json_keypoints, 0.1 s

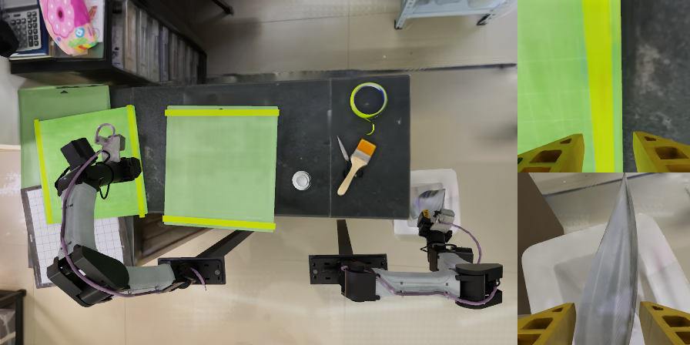R 94 -545 -355, 70 -15 -70, -25 -97 -4, 43. L 325 380 50, 16 0 -99, 6 -100 1, 32. Camera 289 -211 1055, -1 20 -98, -6 -98 -20
{"right": {"points": [10.3, -526.5, -270.8, 101.9, -514.5, -353.6, 86.1, -575.1, -356.1]}, "left": {"points": [306.4, 379.7, 168.7, 326.7, 354.3, 50.3, 323.5, 405.8, 50.0]}}

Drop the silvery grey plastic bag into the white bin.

{"right": {"points": [10.2, -526.5, -273.0, 103.9, -505.5, -355.6, 83.5, -583.3, -359.1]}, "left": {"points": [306.4, 379.7, 168.7, 326.7, 354.7, 50.3, 323.6, 405.4, 50.0]}}
